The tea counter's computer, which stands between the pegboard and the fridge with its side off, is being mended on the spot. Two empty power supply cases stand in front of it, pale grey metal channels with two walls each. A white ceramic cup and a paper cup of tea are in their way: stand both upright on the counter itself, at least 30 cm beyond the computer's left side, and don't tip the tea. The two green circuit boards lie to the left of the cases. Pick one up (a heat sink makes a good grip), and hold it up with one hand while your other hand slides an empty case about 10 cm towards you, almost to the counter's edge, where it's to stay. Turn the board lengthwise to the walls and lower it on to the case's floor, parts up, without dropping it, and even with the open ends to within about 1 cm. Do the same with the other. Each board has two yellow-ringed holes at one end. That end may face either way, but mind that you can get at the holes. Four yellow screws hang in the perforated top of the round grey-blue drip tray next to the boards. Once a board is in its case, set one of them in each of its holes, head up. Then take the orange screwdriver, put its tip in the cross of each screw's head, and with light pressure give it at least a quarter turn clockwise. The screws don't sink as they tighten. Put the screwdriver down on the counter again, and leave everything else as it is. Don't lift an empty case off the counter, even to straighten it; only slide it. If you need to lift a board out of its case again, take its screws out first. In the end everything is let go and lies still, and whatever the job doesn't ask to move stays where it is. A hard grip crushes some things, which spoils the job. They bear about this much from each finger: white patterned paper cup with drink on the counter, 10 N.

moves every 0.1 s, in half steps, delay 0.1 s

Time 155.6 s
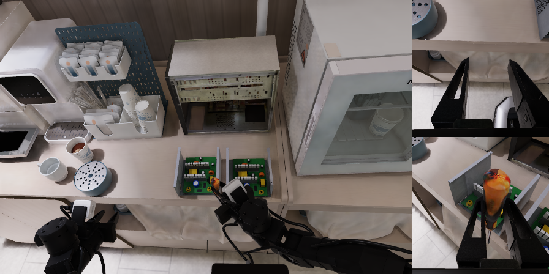C555 R491668325435524572574502567020 L420671310506558581600500493038

R464500550500424500490
R488496575500436500490
R500492588500442502490
R504496574500456502490
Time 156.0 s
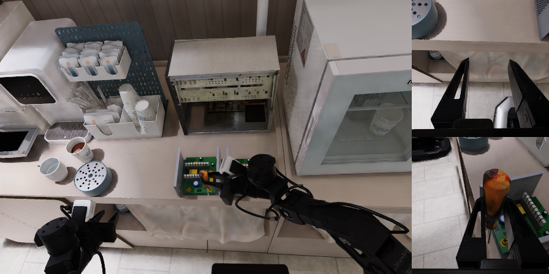C555 R485668332407524527528502596020 L420671310506558581600500493038

R501502554502470502490
R493508518500480502490
R490508500500486502490
R494506496500492500490
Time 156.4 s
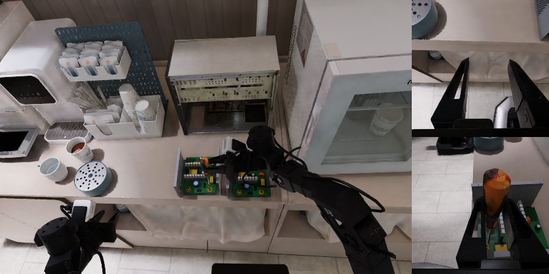C555 R485670341403524508509502600020 L420671310506558581600500493038

hold
hold
hold
hold
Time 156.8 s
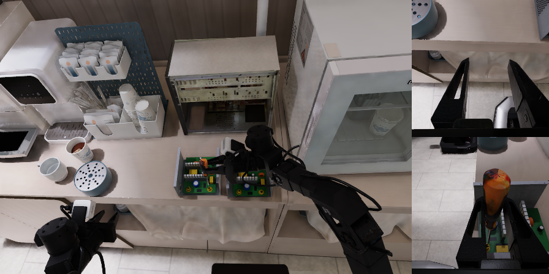C555 R484670341403524506506502600020 L420671310506558581600500493038

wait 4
R502502496502500502490
R506506494
R504510494
R502512498
